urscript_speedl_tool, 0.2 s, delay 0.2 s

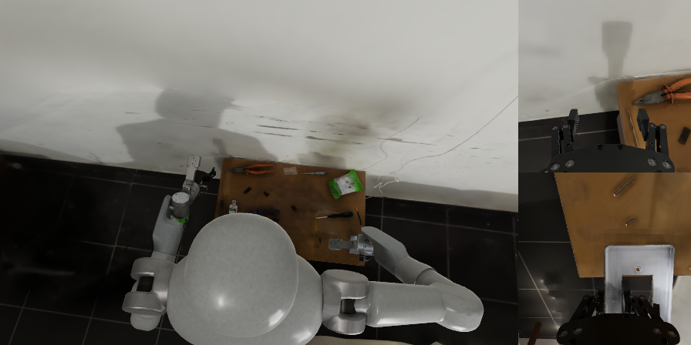R 443 1379 100, 19 98 -4, 15 1 99, 20. L -227 1249 432, 18 61 77, 97 0 -23, 69. Camera 1435, 0 95 32, 100 0 0

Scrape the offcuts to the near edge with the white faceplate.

speedl(in_tool([0.000, 0.000, 0.000, 0.00, 0.00, 0.00]), a=5) # right
rq_move(255) # right
speedl(in_tool([0.000, 0.000, 0.000, 0.00, 0.00, 0.00]), a=5) # left
rq_move(0) # left
